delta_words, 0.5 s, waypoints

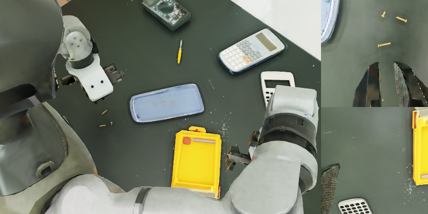R 168 585 190, 0 100 -2, -96 0 29, 81. L -136 651 380, 15 97 -21, -85 2 -52, 12. Camera 695, 0 88 48, 100 0 0

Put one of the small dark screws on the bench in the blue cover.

R tipaway 0 open 1 L right 1 down 8 near 2 tipaway 9 cw 21 tipleft 5 close 1
